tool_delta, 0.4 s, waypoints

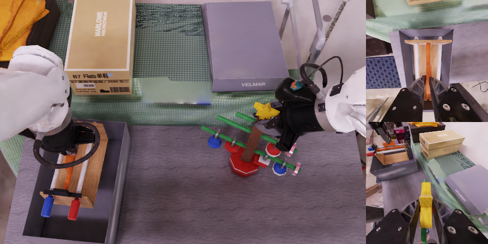R 158 725 359, -58 77 27, 42 0 91, 22. L -228 767 307, -2 100 -1, 99 1 -11, 10. Camera 876, 0 90 44, 100 0 0

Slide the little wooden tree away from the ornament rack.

R505506485503500496478 L522545477500501528490
